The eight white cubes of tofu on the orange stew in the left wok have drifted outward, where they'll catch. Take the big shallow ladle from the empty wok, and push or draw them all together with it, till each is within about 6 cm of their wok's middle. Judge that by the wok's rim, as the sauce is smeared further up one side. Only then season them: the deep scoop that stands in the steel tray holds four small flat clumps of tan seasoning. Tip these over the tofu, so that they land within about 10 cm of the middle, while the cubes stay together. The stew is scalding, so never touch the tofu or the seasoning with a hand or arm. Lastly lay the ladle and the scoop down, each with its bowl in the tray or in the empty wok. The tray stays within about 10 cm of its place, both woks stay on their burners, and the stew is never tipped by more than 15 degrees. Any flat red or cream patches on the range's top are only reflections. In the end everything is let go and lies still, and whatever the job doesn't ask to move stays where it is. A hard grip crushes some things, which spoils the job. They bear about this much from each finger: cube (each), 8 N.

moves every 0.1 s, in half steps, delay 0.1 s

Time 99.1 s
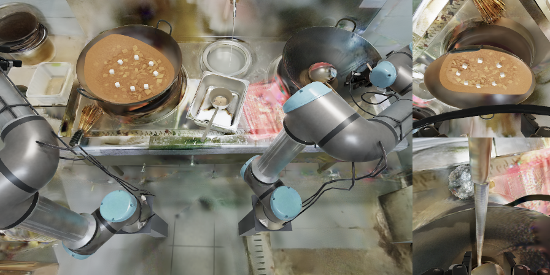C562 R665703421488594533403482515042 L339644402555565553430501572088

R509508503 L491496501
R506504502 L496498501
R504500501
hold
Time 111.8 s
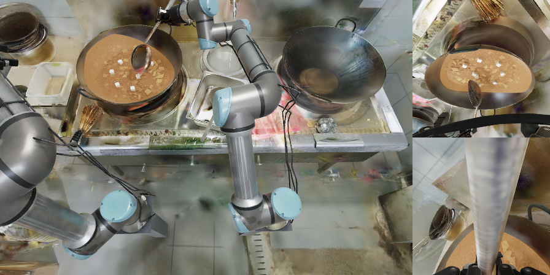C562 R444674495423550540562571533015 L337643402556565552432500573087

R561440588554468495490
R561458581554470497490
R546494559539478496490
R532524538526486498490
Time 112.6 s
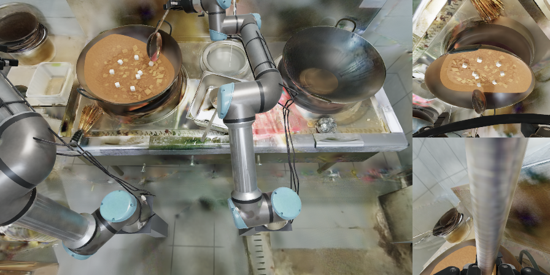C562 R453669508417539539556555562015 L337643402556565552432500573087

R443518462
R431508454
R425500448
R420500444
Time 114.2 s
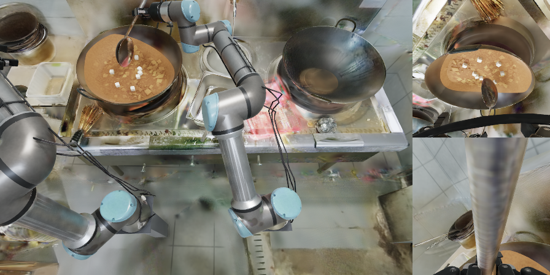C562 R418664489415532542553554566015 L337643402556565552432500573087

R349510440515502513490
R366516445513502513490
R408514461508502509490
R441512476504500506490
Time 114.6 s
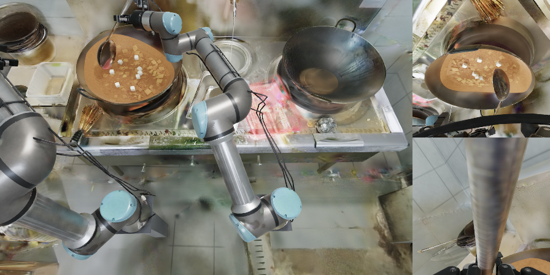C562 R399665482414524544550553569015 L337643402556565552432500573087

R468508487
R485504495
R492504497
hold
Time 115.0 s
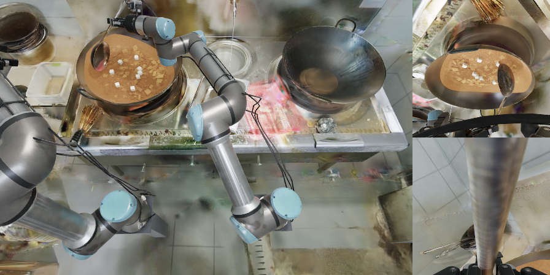C562 R394666480413522544549552570015 L337643402556565552432500573087

hold
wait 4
R504518501498502499490
R506536502
R513546500
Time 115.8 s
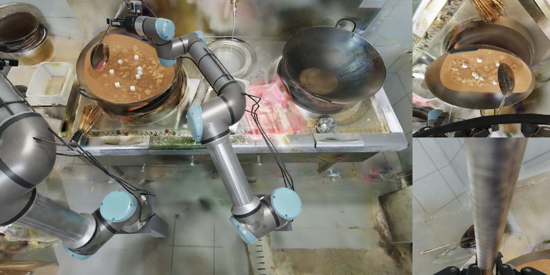C562 R394667480413522544549553569015 L337643402556565552432500573087

R519546500
R544532496
R567518495
R591508492
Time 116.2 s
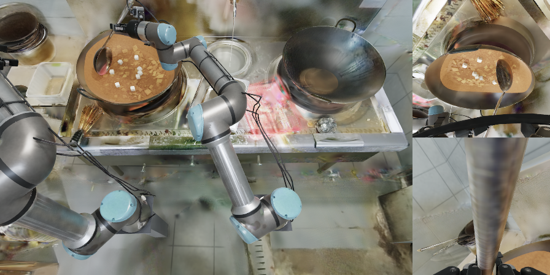C562 R396673480414523545550553569015 L337643402556565552432500573087

R609502490
R620498487
R625496487
R616496486
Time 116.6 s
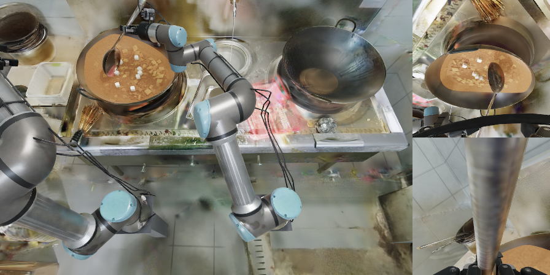C562 R407674479414523545550553569015 L337643402556565552432500573087

R607496487
R572474492
R539454496
R504440512500516500490
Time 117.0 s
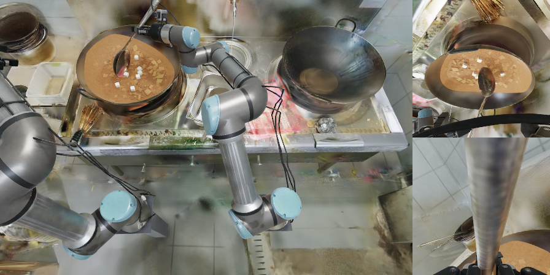C562 R420673477414523545550553569015 L337643402556565552432500573087

R478436528500530500490
R448446550500552500490
R424458563500568500490
R417482565500570500490
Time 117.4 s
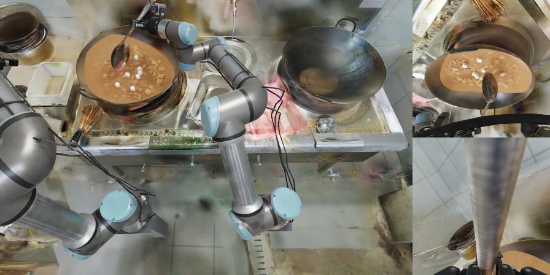C562 R418666481419523554557553563015 L337643402556565552432500573087

R419500561499568502490
R439522543499550502490
R461542527499532502490
R484550510500518500490
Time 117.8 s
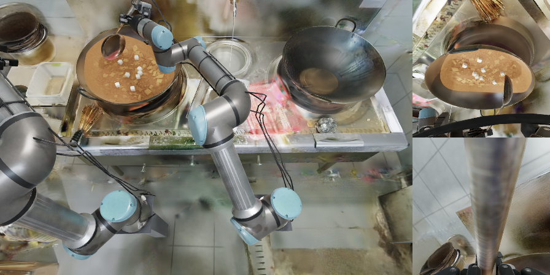C562 R409666488436523574572553545015 L337643402556565552432500573087

R501550498500508500490
R524536478
R542528461
R561512444
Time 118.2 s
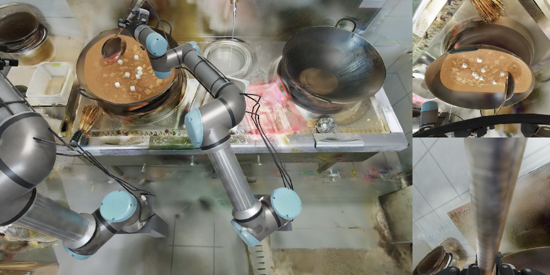C562 R408672488441523577574553541015 L337643402556565552432500573087

R576502435
R585500427
R588498424
R585498429
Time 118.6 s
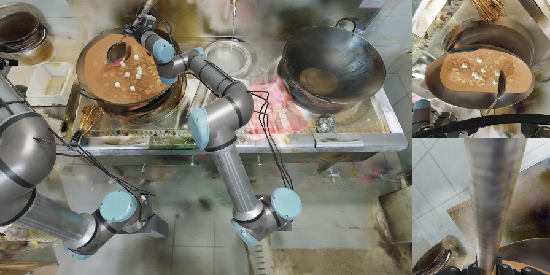C562 R416673481441523577574553541015 L337643402556565552432500573087

R576496435
R552476456
R529454476
R525446508494514504490
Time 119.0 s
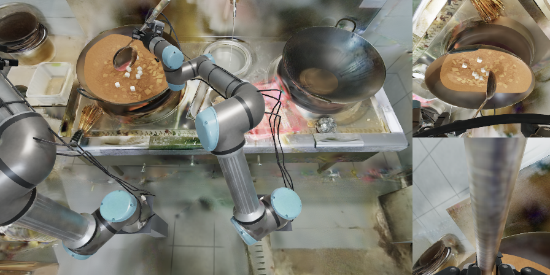C562 R424673474441523577574553541015 L337643402556565552432500573087

R527444532489526509490
R540464564480546516490
R548482583473562523490
R554500598468574527490
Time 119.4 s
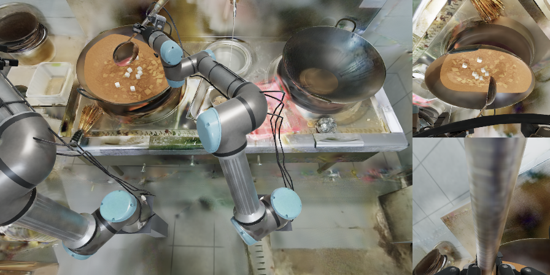C562 R428667477448524582576557531015 L337643402556565552432500573087

R557516607463580530490
R551524599466574527490
R547530587469566523490
R532542561480548516490
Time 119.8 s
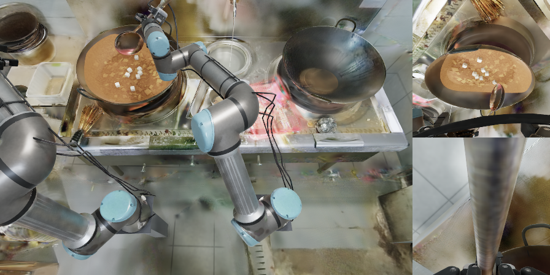C562 R434668489471532590573568499015 L337643402556565552432500573087

R521552539486530510490
R513554513494518506490
R506554496497508503490
R504540468
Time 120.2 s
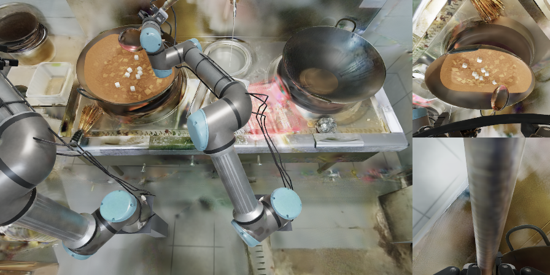C562 R438674495484537591568572483015 L337643402556565552432500573087

R504530444
R506516424
R507502408
R509500398
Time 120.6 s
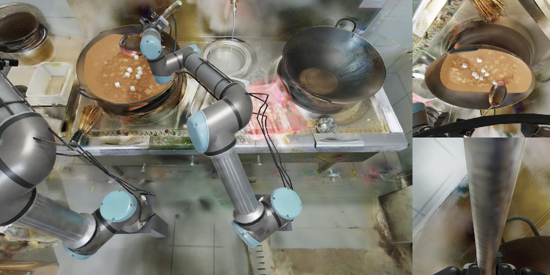C562 R438679490485538591567572482015 L337643402556565552432500573087

R509498391
R508498399
R507496408
R506474439
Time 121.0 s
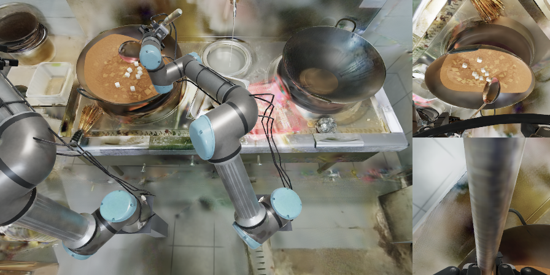C562 R439679477485538591567572482015 L337643402556565552432500573087

R502454467
R485442457500504500490
R467440441497508501490
R440452400497516501490
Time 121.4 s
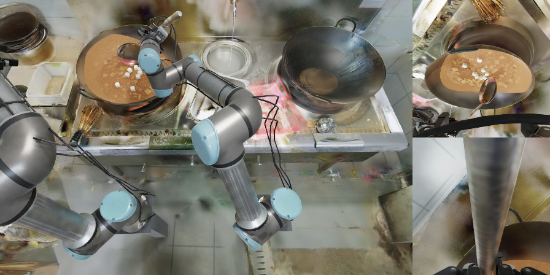C562 R439676471485538591567572481015 L337643402556565552432500573087

R418466365497522503490
R404480340497526503490
R394490324497528503490
R388494315497528503490
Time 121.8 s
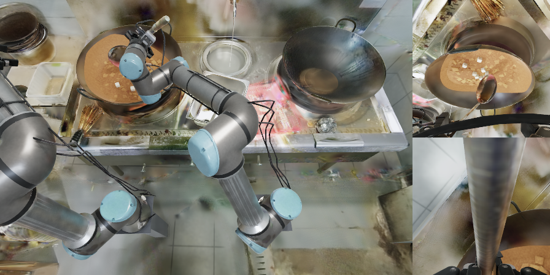C562 R430671457492539592565572475015 L337643402556565552432500573087

R385500312497530503490
R398508331497526501490
R410514352497524501490
R436512394500516500490
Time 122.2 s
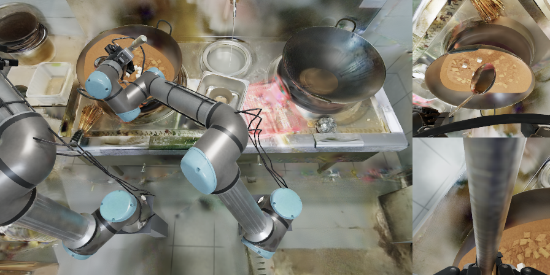C562 R416672436502541591560572466015 L337643402556565552432500573087

R459508434500510500490
R478504463
R489502482
R494500492
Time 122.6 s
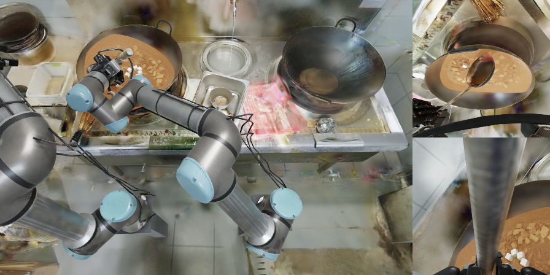C562 R410673426507541591558572463015 L337643402556565552432500573087

R497500495
R499500497
hold
hold
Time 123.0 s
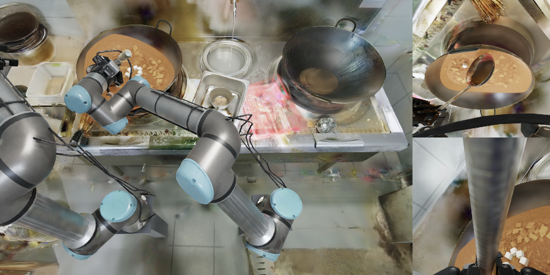C562 R410673425507541591558572463015 L337643402556565552432500573087

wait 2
R501518503
R502536501
R506546506
R511552512
R526540530
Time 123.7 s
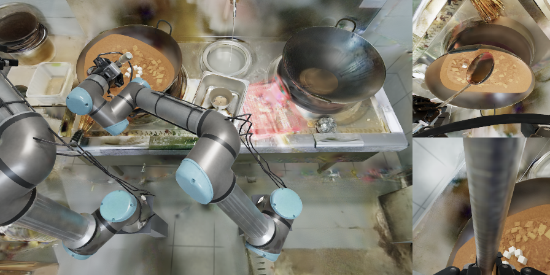C562 R410676425507541591558572463015 L337643402556565552432500573087

R540526545
R554516560
R563506571
R571500578
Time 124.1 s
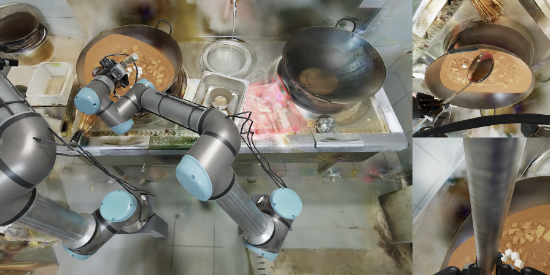C562 R414680429507541591558572463015 L337643402556565552432500573087

R574498581
R570498576
R563496569
R546476545
